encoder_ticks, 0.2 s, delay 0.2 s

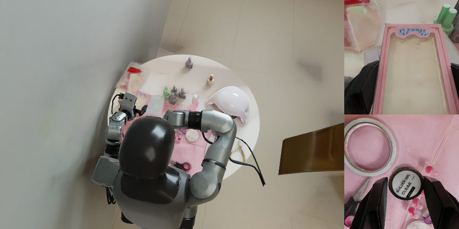R joints -110 -33 80 -14 68 61 30, 203 39 88, -9 29 -95, 97 24 -2, 36. L joints -26 16 13 -37 0 78 -24, 338 170 81, 84 -20 -50, -23 -97 0, 69. Camera -82 -69 897, 44 9 -90, 21 -98 0
800,1672,2956,1884,2820,2747,2392,36,1747,2235,2194,1629,2044,2930,1773,69

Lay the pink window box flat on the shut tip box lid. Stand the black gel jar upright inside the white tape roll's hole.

793,1728,3025,1804,2691,2637,2460,0,1715,2191,2198,1703,2076,2892,1836,27
